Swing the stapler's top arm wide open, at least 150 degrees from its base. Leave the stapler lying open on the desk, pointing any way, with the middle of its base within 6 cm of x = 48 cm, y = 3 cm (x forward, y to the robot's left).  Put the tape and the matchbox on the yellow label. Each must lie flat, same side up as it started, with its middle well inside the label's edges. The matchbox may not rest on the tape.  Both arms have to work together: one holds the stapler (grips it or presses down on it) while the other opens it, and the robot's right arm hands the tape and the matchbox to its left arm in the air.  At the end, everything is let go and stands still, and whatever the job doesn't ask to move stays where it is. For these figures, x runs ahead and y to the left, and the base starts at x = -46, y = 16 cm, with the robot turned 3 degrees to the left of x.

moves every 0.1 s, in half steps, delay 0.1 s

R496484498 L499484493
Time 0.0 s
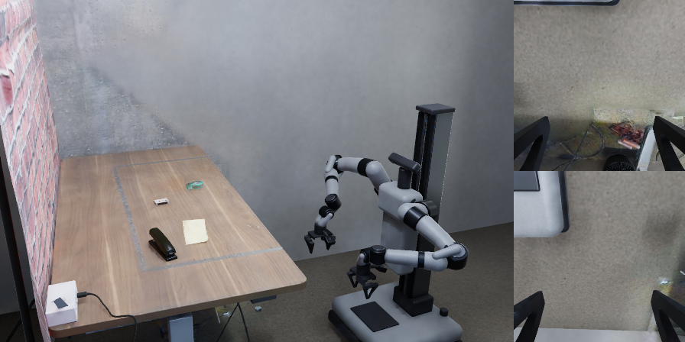C521 R575798772500600499408499461089e603712845 L609801689500600500541500409089e687738657

R484462496 L496468488
R477426493 L489430469
R460392488 L486402455e490398492
R458382487500500506500e521426491 L484390446e491392496
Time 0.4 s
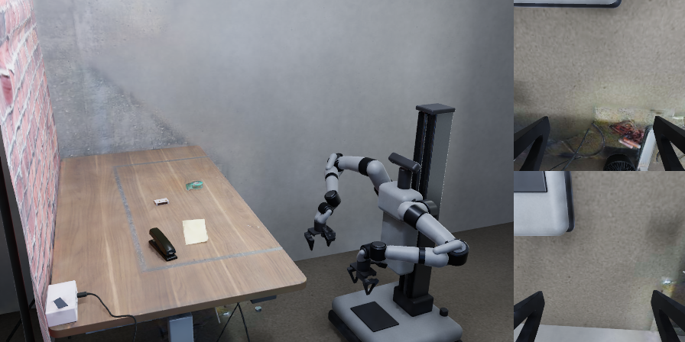C521 R574791771502600499408502462089e604708844 L609792687501600502541502409089e687731656

R464388487e522428488 L484390450
R467416491500500506500 L486422466
R477444488497498507500 L496456479
R492478494 L503486493e498476504
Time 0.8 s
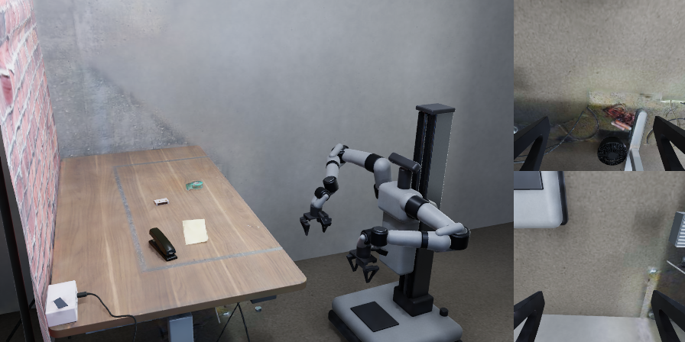C521 R569772769500600499408499461089e607698843 L605774679499600500541501409089e685717656

R492488499 L502496496e498482504
R492492499 L497496497
R494492500 L497496497
R494492500
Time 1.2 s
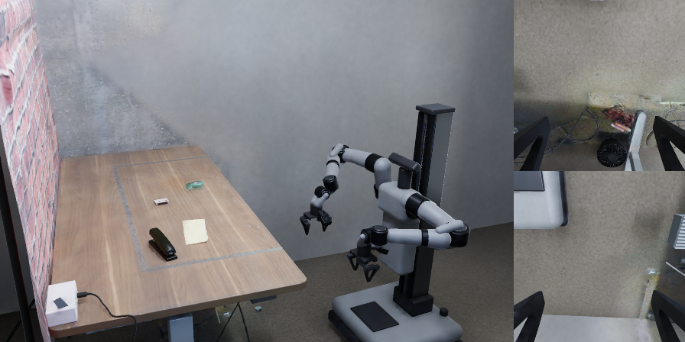C521 R569772769500600499408500461089e607697843 L606773678501600501541501409089e685715656

R494494500
R494494500
R494494500
R496496498
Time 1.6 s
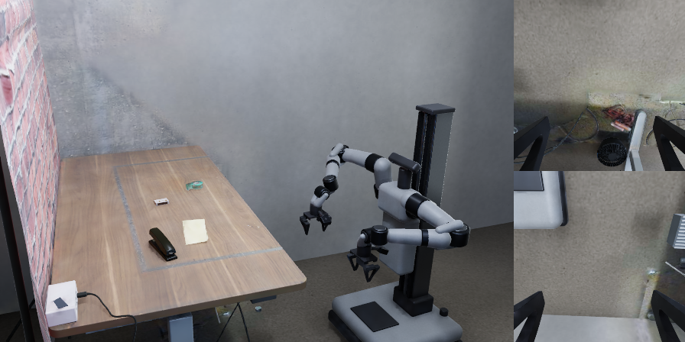C521 R569771769500600498408499461089e607697843 L606773678500600500541500409089e685715657

hold
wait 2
R499484502e498486499 L500486500e500486500
R499472502e498472499 L500470500e500472500
R500464500e496462498 L497460497e501462498
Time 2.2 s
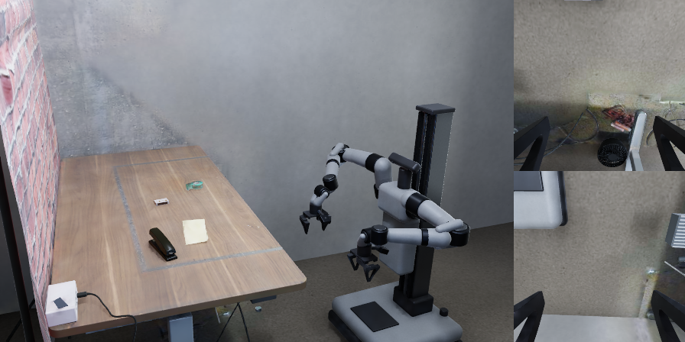C521 R568769769500600498408499461089e607696843 L606772678501600500540500409089e685713657

R502466501e489458500 L498458499e502460496
R504464502e487454501 L500458500e500456496
R502460501e489452500 L501456498e502454496
R504462502e488454502 L500456500e500456496
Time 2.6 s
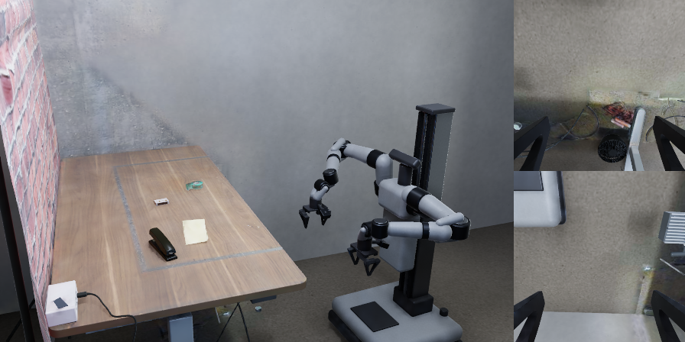C521 R567762769499600498408498461089e608690843 L606766678500600500540500408089e685707657

R504462502e487450501 L498454499e500456494
R504462502e488452502 L502456501e500454496
R502458501e491452501 L502456501e502454496
R502460501e491454501 L500458500e502456496
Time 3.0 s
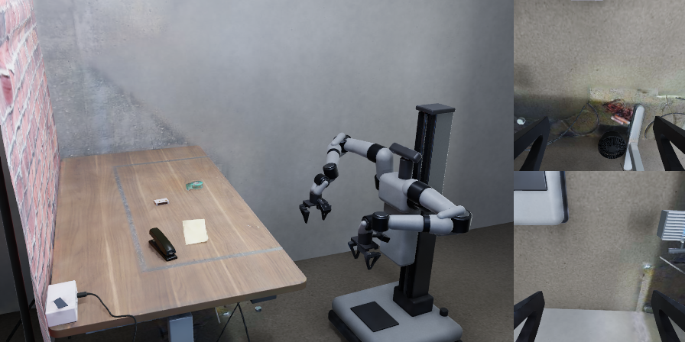C521 R567756769499600498408499461089e608682843 L606759678500600500540500408089e685700657

R504460500e489452500 L499456497e500456496
R503460499e487452501 L499456497e500456494
R502460501e484450502 L500454500e500456494
R504462502e487452501 L501456503e500454494
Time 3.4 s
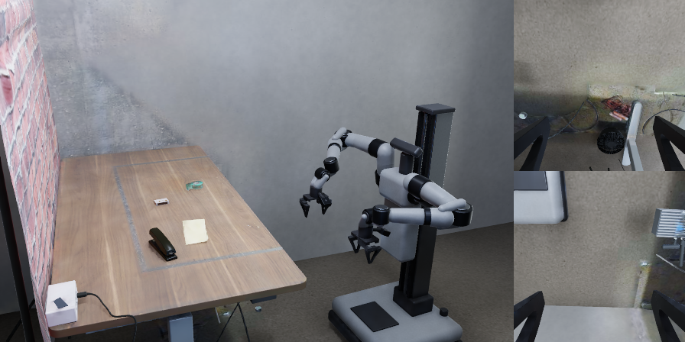C521 R567748769499600498408498461089e609676843 L605751677500600500540500409089e685693657

R504458500e489452500 L503456503e500454496
R502460501e488452502 L500456500e500456496
R502460501e487450501 L500454500e500456494
R504460500e487452501 L504456502e500454496
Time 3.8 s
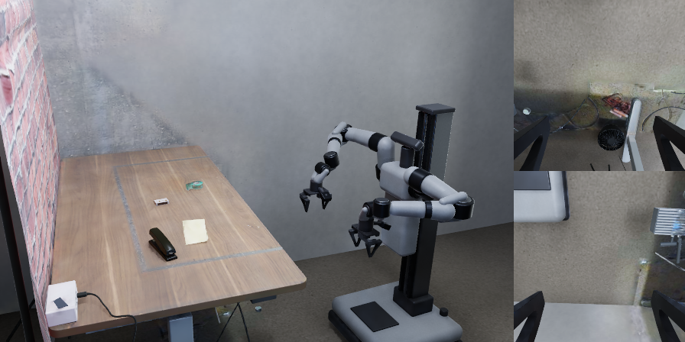C521 R567742769499600498408499461089e609669843 L605744678500600500540500408089e685686657

R503456499e491452501 L503456499e501454498
R500460500e489454500 L501458498e500456496
R502460501e489452500 L499456497e500454496
R502458501e489452500 L501456498e500454496
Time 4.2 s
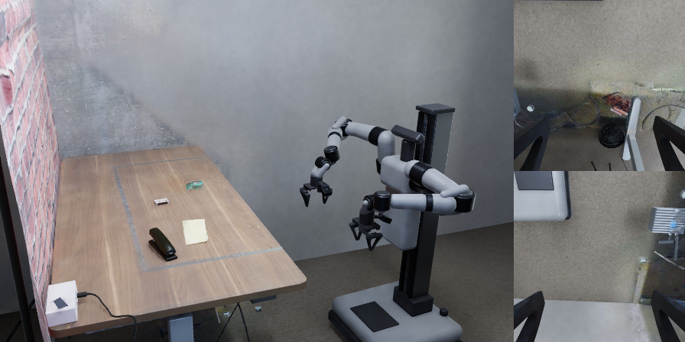C521 R568735769500600498408499461089e608661843 L606738678500600500540500408089e685679657

R503458499e489454500 L499456497e500456496
R502458501e487452501 L498454499e500456496
R502460501e489452500 L501456503e500456496
R502462501e487454499 L500458500e500458496
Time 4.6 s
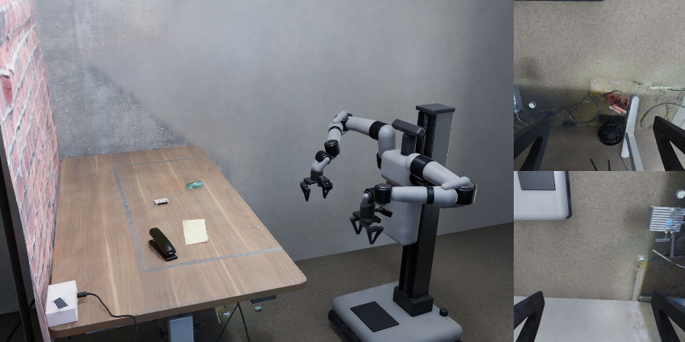C521 R568728769499600498408499461089e608655843 L606731678500600500540500408089e685672657

R502460501e487452501 L500454500e500454496
R502460501e489452500 L502456501e500454496
R502460501e487452501 L500456500e500456496
R502460501e487450501 L499454497e500456494
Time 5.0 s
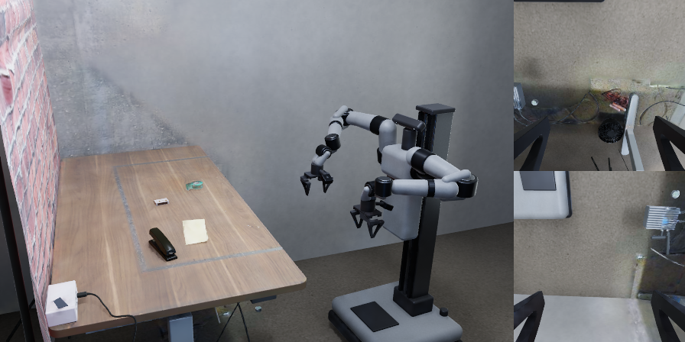C521 R568720769499600498408498461089e609648843 L606724678500600500540500408089e685665657

R504460502e487450501 L502456501e500456496
R503458499e489452500 L503458503e500454496
R501460498e489454500 L502458501e500456496
R502460501e487452501 L500456500e500454496
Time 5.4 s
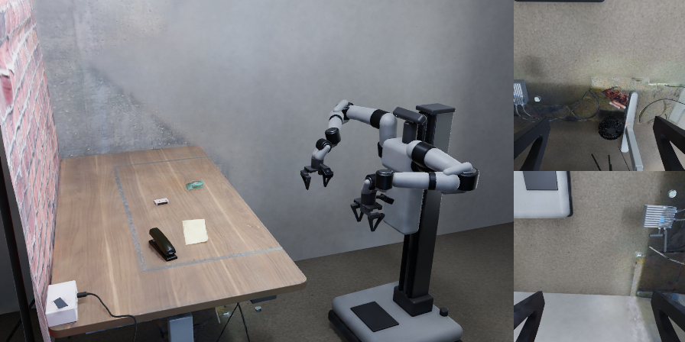C521 R568713769499600498408498461089e609641843 L606717678500600500540500408089e685658657

R502460501e488452502 L502456501e500454496
R502460501e488454502 L499456497e500456496
R502460501e487452501 L499454497e500456496
R502460501e488452502 L502456501e500454496
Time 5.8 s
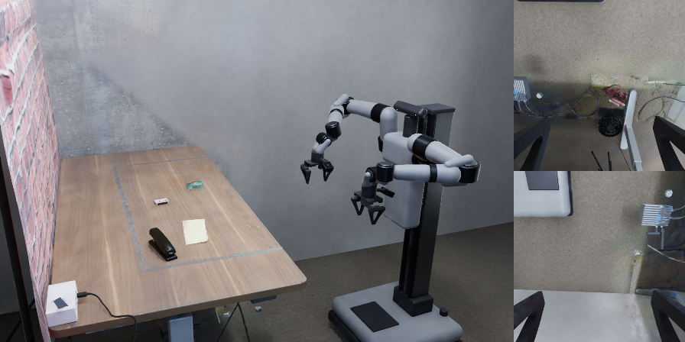C521 R567706769499600498408498461089e609634843 L606709678500600500540500408089e685651657

R504460502e487452501 L500458500e500456496
R504460502e487450501 L500456500e500454494
R504460502e487450501 L500456500e500454496
R503458499e489452500 L502456501e502456496
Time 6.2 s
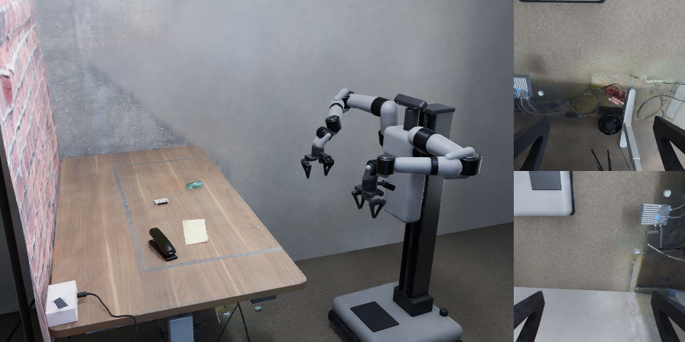C521 R568700769500600498408499461089e608627843 L606703678500600500540500409089e685644657

R501460498e489454500 L499456502e500458496
R502460501e487452501 L500456500e500456496
R501460503e489452500 L501456503e500454496
R502460501e488454502 L500458500e500456496
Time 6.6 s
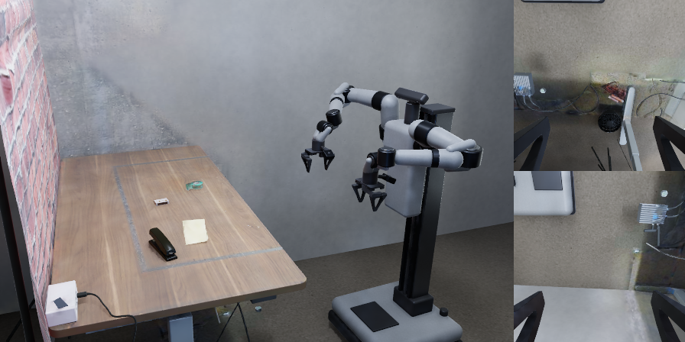C521 R568693769499600498408499461089e608620843 L606696678500600500540500408089e685637657

R502458501e487450501 L500454500e500454496
R502460501e487452499 L500456500e500456496
R500460500e487452501 L500456500e500458496
R501460503e487450501 L500454500e500456494
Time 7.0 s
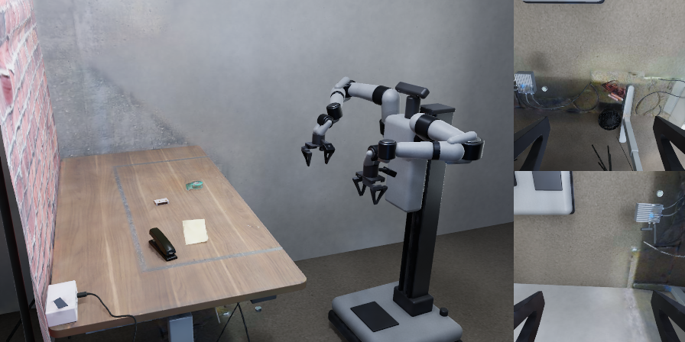C521 R568685768499600498408498461089e609613843 L606689678500600500540500408089e685630657

R504466502e487456501 L502462501e500460496
R502478501e489472500 L502478501e500474496
R503492499e489486500 L502490501e500488496
R503500499e489492500 Le500496496
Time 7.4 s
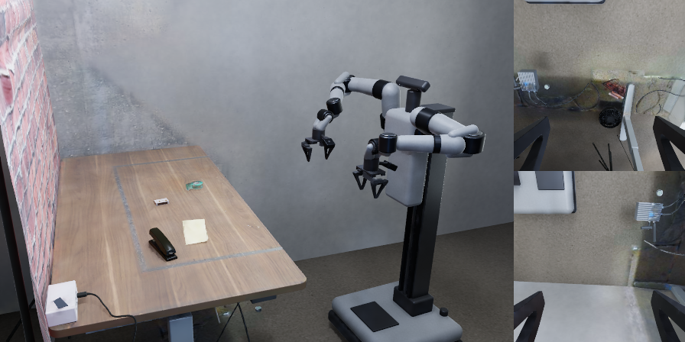C521 R568681769499600498408499461089e608608843 L606683678500600500540500408089e685625657

Re489494500 Le500498496
Re488494502 Le500498496
Re488494502
Re488494502
Re488494502
Re488494502
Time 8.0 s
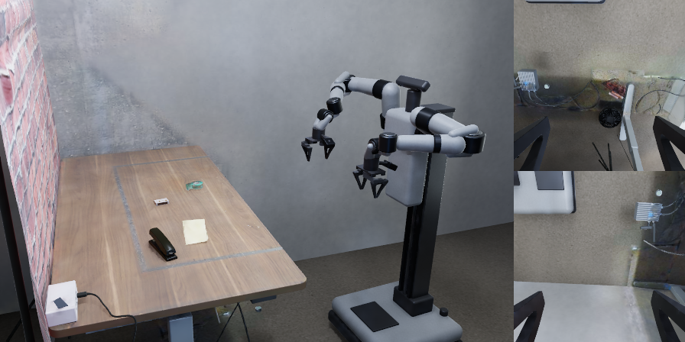C521 R568680769499600498408498461089e608607843 L606683678500600500540500408089e685624657

Re488494502
R496500500502496501482 L496498498501496498483
R490500498504490502482 L492498499502492496483
R483502495506476502490 L479498498506480492491
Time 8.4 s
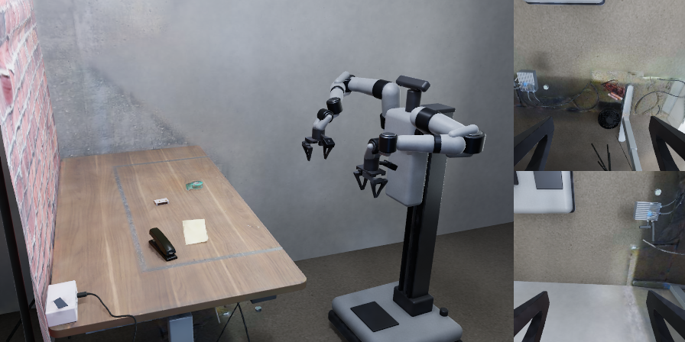C521 R567680769498600498408498460076e608607843 L606683678501600500542500409076e685625657

R476504494508466501500 L471496501509474489500
R470504494508462501500 L462492502511470489500e464496504
R469504491510460502500e491494485 L460492503511468489500e463486506
R467502491509460504500e489494485 L454484500508466490500
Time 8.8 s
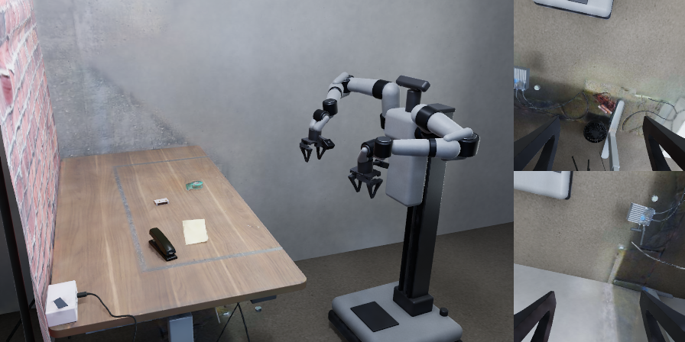C521 R562681767496600502420498440070e607608841 L602684677510599508559500419071e680627657

R467498491509458504500 L451480503508466490500
R465496490508458506500 L459490505512468488500
R464500492508460508500 L464496504514468488500e466490510
R466504492506460507500 L460492503515466491500e468482508
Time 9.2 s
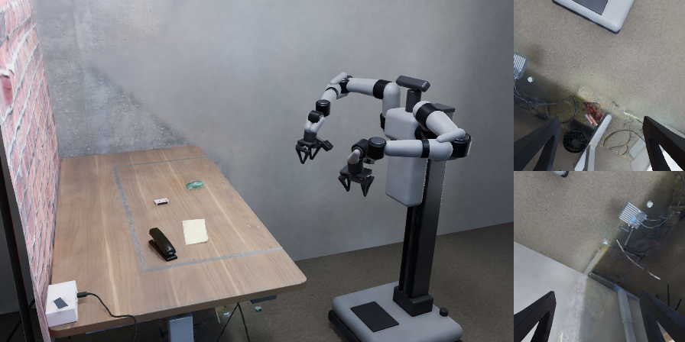C521 R555681765491599506441500419070e604608839 L594683676515597518577500436071e673628658

R466506492504458506500 L454484502515466495500
R464502492503458508500 L454484502515466495500
R465504490503460508500 L457492504516466494500
R465504490505460509500 L457492504518466494500e474486511
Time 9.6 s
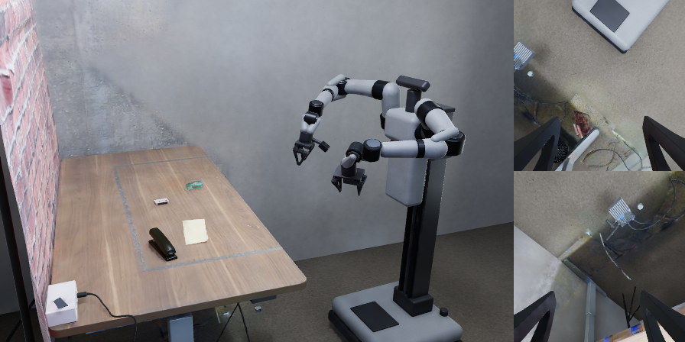C521 R548682764484599505466500406070e602610837 L587682676516594532590500457071e668626659

R465504490503460508500 L455488503517466496500e474480511
R466504488501458507500 L456486501514466497500
R465504490501458509500 L453484504515468500500
R465506490501460509500 L455490503517466501500
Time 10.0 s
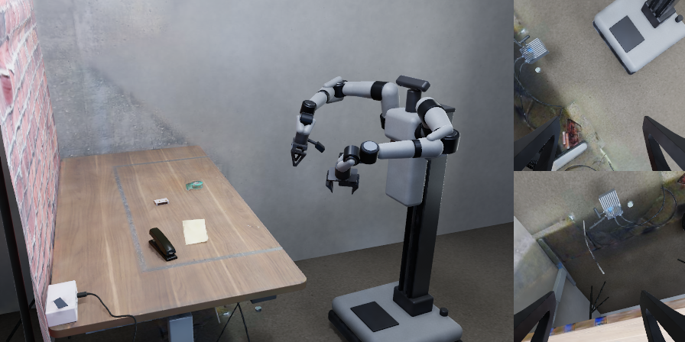C521 R541682762477597501495500400070e598613835 L579680675510588546598499480071e664625660

R467506491501460509500 L456492501516464502500
R465506490499460508500 L456494501516466502500e489492506
R468506489500458506500 L456496501519466501500e487494505
R469506491500462506500 L462496502515468500500
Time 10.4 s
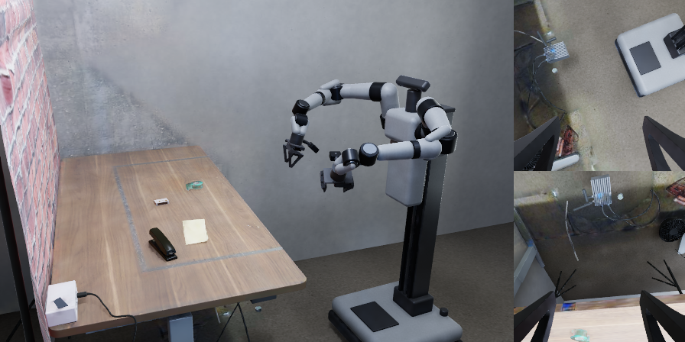C521 R534683760471596493523499403070e595616832 L571679675497582557600501505071e663626661

R473506491500464506500 L464490502513472501500
R483506493500476504500 L476492501508482501500
R491506496501486503500 L482494501506490502500
R498504499500492500500 L488496502
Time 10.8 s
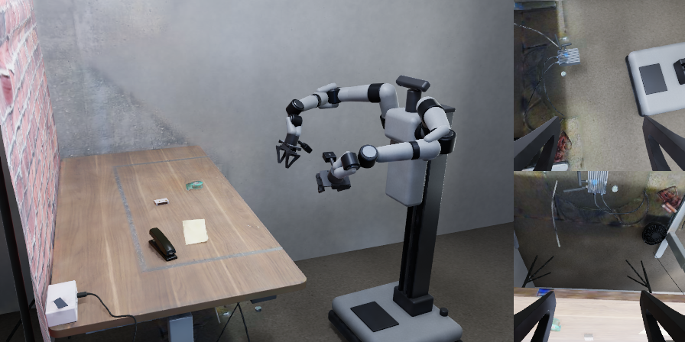C521 R529683758469594486543500410070e592619830 L567679675488577562598499521071e662626661

L491498501
R498502504 L495498502
R498502504 L495498502
R498500504 L495498502
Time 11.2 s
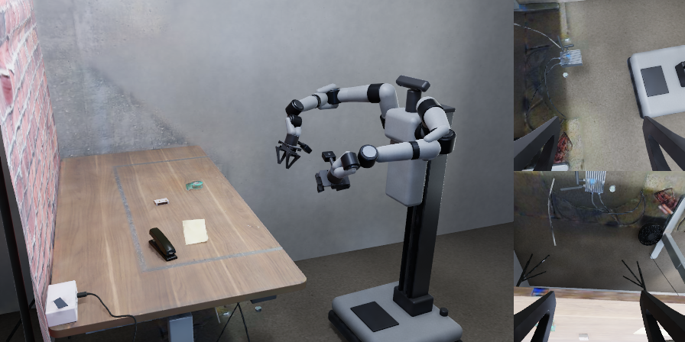C521 R528683757470594485545500410070e592620830 L566678675486577563598499522071e662626661

L495498502
L497498503
hold
hold
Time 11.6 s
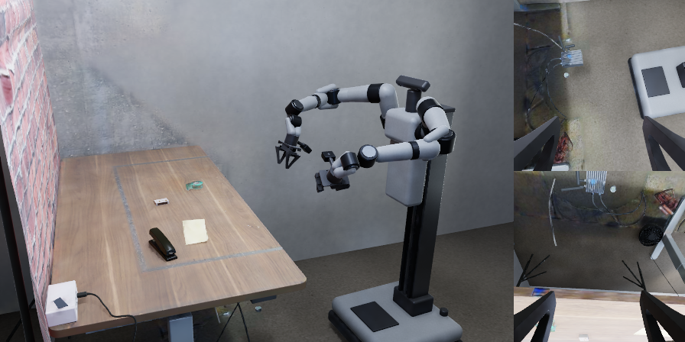C521 R528684758470594485545500411070e591620829 L565678675486576563598500522071e661626661

hold
B505500500
B510500500
B515500500
B518500500
B520500500
B520500500
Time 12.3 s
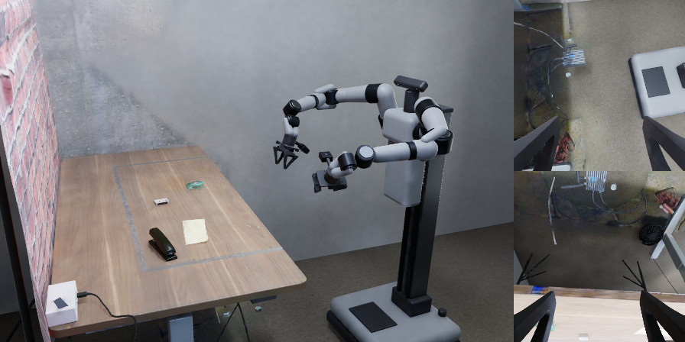C521 R525684756470594485545500411070e589620828 L562678674486576563597500522071e658626660

B520500500
B520500500
B519500500
B519500500
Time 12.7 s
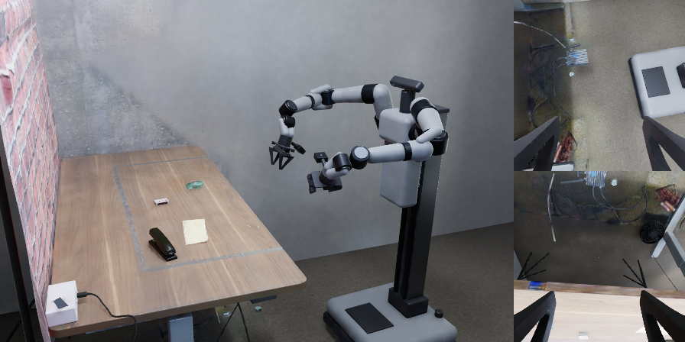C521 R521684754470594485545500411070e584620826 L558678672486576563597500522071e654626658

B519500500
B519500500
B520500500
B520500500
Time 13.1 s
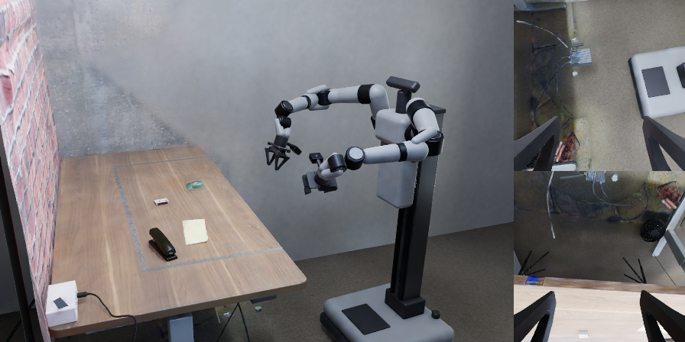C521 R516684753470594485545500411070e579620824 L553678670486576563597500522071e649626656

B520500500
B520500500
B519500500
B519500500
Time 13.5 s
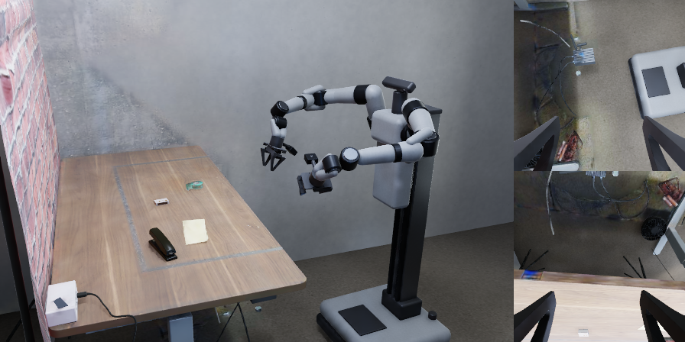C521 R511684751470594485545500411070e575620822 L548678668486576563597500522071e644626654

B519500500
B519500500
B520500500
B520500500
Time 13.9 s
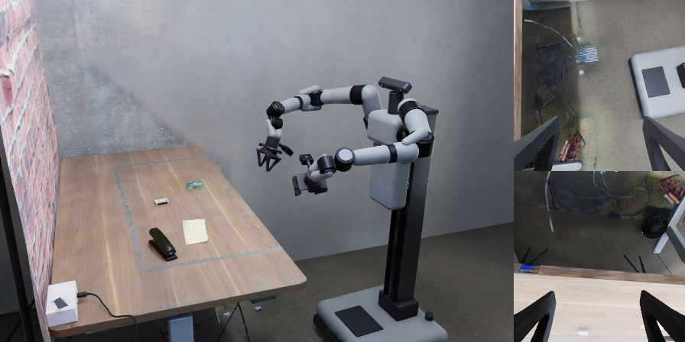C521 R507684749470594485545500411070e570620821 L544678666486576563597500522071e640626652

B520500500
B520500500
B520500500
B519500500
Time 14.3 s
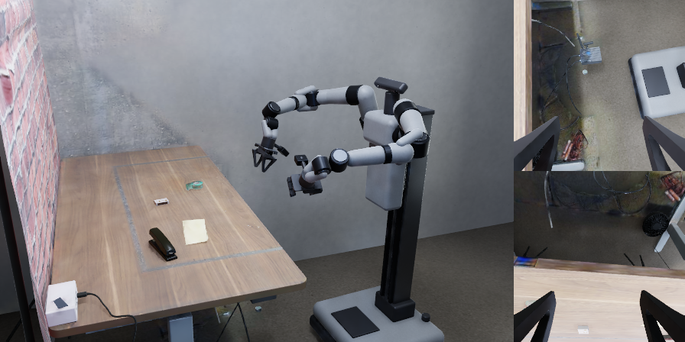C521 R502684747470594485545500411070e565620819 L539678664486576563597500522071e635626650

B519500500
B519500500
B519500500
B520500500
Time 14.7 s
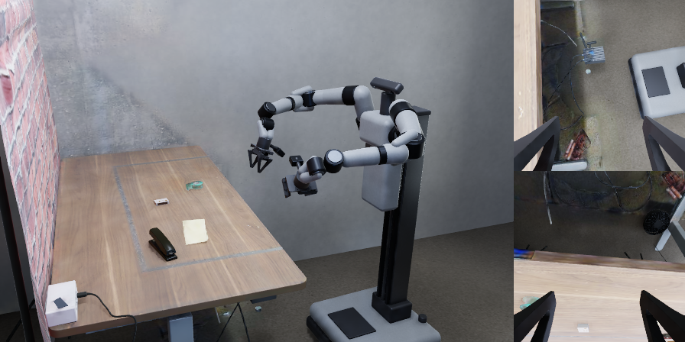C521 R497684745470594485545500411070e561620817 L534678662486576563597500522071e631626648

B520500500
B520500500
B520500500
B519500500
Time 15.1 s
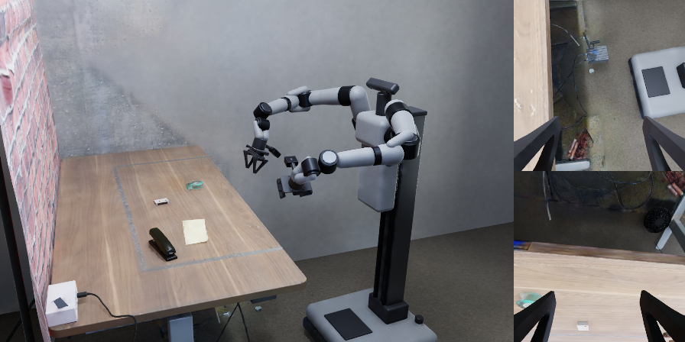C521 R493684743470594485545500411070e556620815 L530678660486576563597500522071e626626646

B519500500
B519500500
B519500500
B520500500
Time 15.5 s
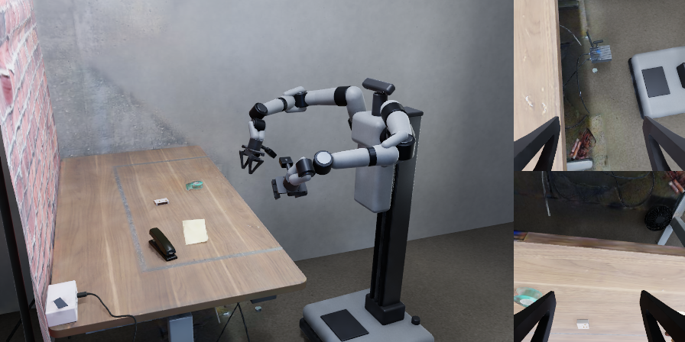C521 R488684741470594485545500411070e551620813 L525678658486576563597500522071e621626644

B520500500
B520500500
B520500500
B519500500
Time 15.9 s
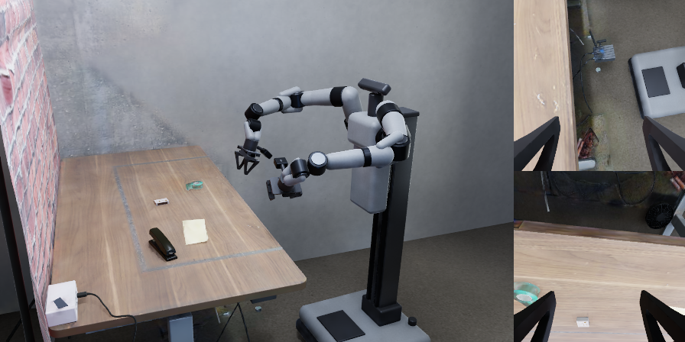C521 R483684739470594485545500411070e547620811 L520678656486576563597500522071e617626642

B519500500
B519500500
B520500500
B520500500
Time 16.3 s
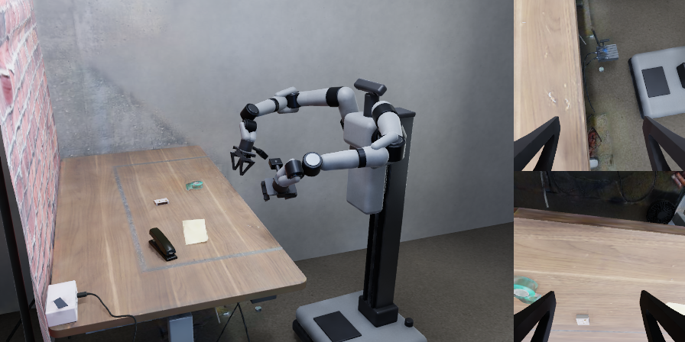C521 R479684737470594485545500411070e542620809 L516678654486576563597500522071e612626640

B520500500
B520500500
B519500500
B519500500
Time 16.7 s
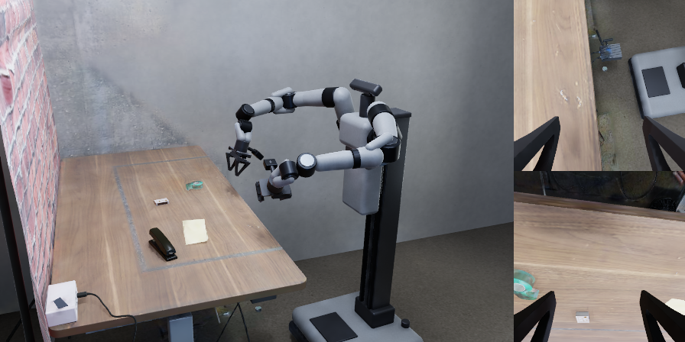C521 R474684735470594485545500411070e537620807 L511678652486576563597500522071e607626638

B519500500
B519500500
B520500500
B520500500
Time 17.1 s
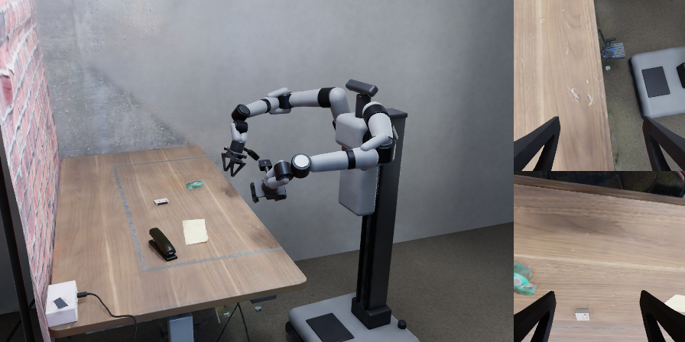C521 R470684733470594485545500411070e533620805 L507678651486576563597500522071e603626637

B520500500
B520500500
B519500500
B519500500
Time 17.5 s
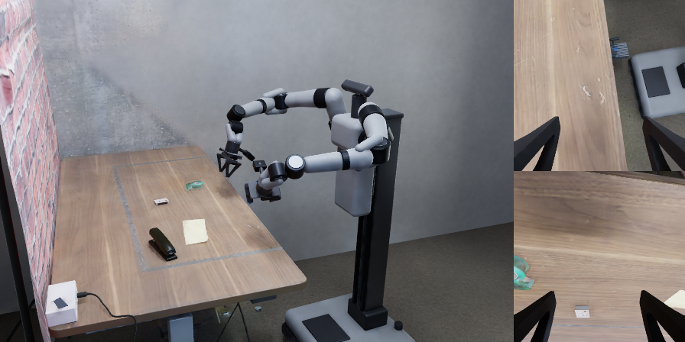C521 R465684731470594485545500411070e528620803 L502678649486576563597500522071e598626635

B519500500
B519500500
B520500500
B520500500
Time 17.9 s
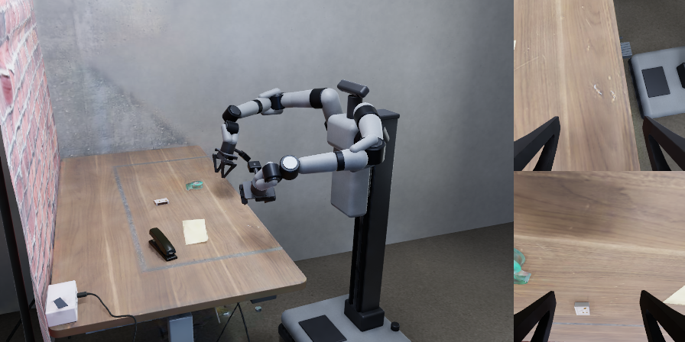C521 R460684729470594485545500411070e523620801 L497678647486576563597500522071e593626633

B520500500
B520500500
B519500500
B519500500
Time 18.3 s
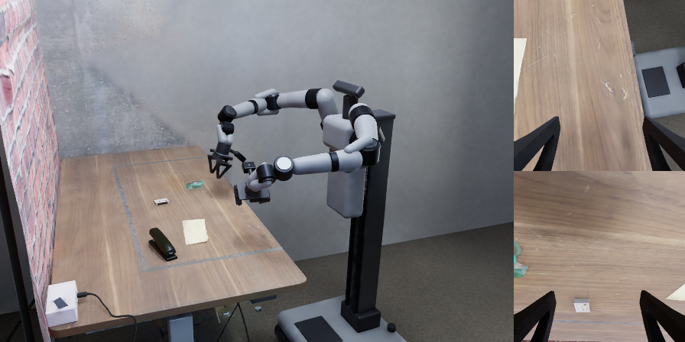C521 R455684727470594485545500411070e519620799 L492678645486576563597500522071e589626631

B519500500
B519500500
B520500500
B520500500
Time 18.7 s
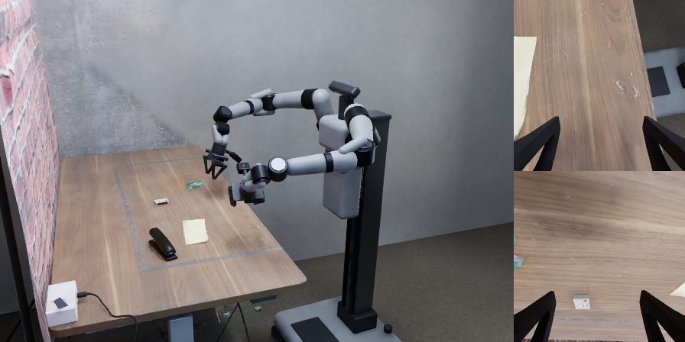C521 R451684725470594485545500411070e514620797 L488678643486576563597500522071e584626629

B520500500
B520500500
B519500500
B519500500
